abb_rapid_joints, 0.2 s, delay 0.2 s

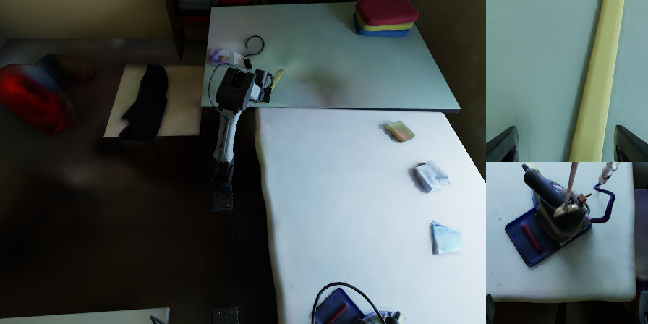R joints -12 77 99 -84 -7 -11, 274 -306 319, 49 2 -87, 2 -100 -1, 98. L joints 65 118 65 11 -7 -5, 198 748 31, 20 71 -68, 96 -29 -2, 65. Camera 55 -208 967, 3 52 -85, 100 -6 0
T_ROB_R: MoveAbsJ [-11.8,76.5,99.0,-84.2,-6.8,-11.1], vmax, fine, tool0;
T_ROB_R: g_MoveTo 98.2;
T_ROB_L: MoveAbsJ [65.3,118.5,65.2,10.6,-6.6,-4.6], vmax, fine, tool0;
T_ROB_L: g_MoveTo 64.9;

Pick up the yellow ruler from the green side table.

T_ROB_L: MoveAbsJ [67.9,123.1,65.7,16.2,6.3,6.1], vmax, fine, tool0;
T_ROB_L: g_MoveTo 59.5;
